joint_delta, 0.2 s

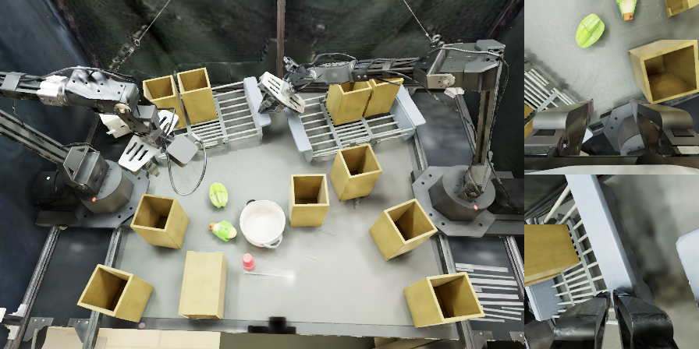R joints -31 25 4 25 25 51, 252 54 95, 13 63 -77, -14 -76 -64, 2. L joints -4 -29 35 2 85 23, 0 271 200, -1 -1 -100, -91 42 0, 43. Camera -380 9 831, 49 4 -87, 4 -100 -3

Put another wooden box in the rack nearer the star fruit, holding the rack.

R500511510487512510501 L331505505505496263501
